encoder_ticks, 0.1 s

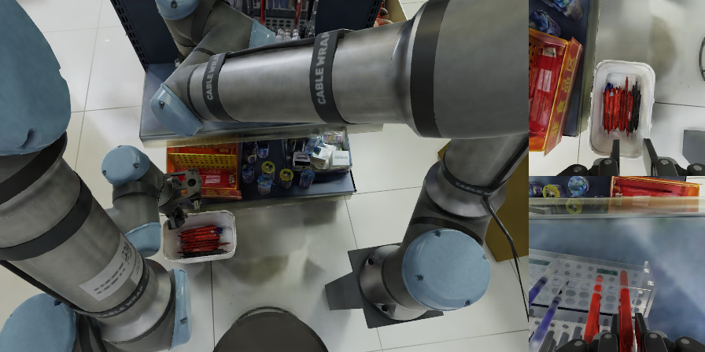R joints -38 -107 -107 -45 74 234, 528 37 669, 33 -3 -94, 6 100 -1, 17. L joints -86 -107 -160 -2 85 90, 263 164 468, 3 -9 -100, -100 -6 -2, 24. Camera -21 -15 1250, 41 -6 -91, -15 -99 0
1614,833,827,1537,2891,4706,17,1066,829,231,2026,3011,3070,24

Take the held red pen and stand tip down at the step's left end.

1624,863,838,1494,2886,4715,25,1072,781,233,2066,3016,3082,24
